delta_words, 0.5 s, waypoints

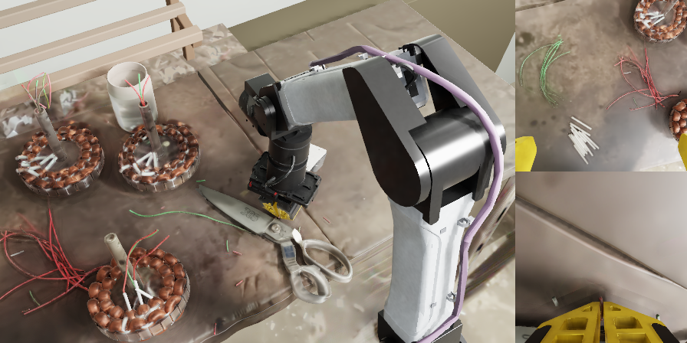R 43 694 468, -3 100 -3, 88 1 -47, 2. L -405 395 285, -14 88 45, 95 -1 31, 94. Camera 702, 0 78 62, 100 -1 0

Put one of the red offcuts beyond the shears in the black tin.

R left 7 up 68 away 56 tipaway 13 ccw 9 tipleft 5 close 2
